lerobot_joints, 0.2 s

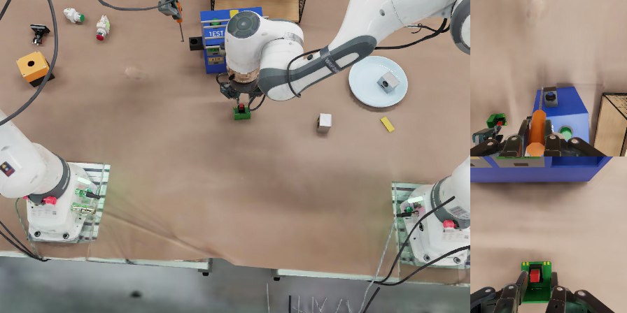R joints 21 40 45 -108 -43 131 83, 289 23 61, 4 -4 -100, 12 -99 5, 29. L joints -40 -6 8 -129 -13 129 -118, 429 211 267, -2 -20 -98, 100 5 -3, 18. Camera -250 19 1061, 34 2 -94, 6 -100 0
{"right_j1.pos": 20.8, "right_j2.pos": 40.3, "right_j3.pos": 45.5, "right_j4.pos": -108.2, "right_j5.pos": -42.9, "right_j6.pos": 130.6, "right_j7.pos": 83.2, "right_grip.pos": 35, "left_j1.pos": -40.2, "left_j2.pos": -6.0, "left_j3.pos": 7.9, "left_j4.pos": -129.2, "left_j5.pos": -13.0, "left_j6.pos": 129.0, "left_j7.pos": -117.5, "left_grip.pos": 21}

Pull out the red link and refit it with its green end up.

{"right_j1.pos": 19.3, "right_j2.pos": 41.7, "right_j3.pos": 47.7, "right_j4.pos": -106.8, "right_j5.pos": -40.6, "right_j6.pos": 130.7, "right_j7.pos": 80.3, "right_grip.pos": 36, "left_j1.pos": -39.7, "left_j2.pos": 1.7, "left_j3.pos": 8.2, "left_j4.pos": -120.1, "left_j5.pos": -17.3, "left_j6.pos": 125.9, "left_j7.pos": -120.7, "left_grip.pos": 0}
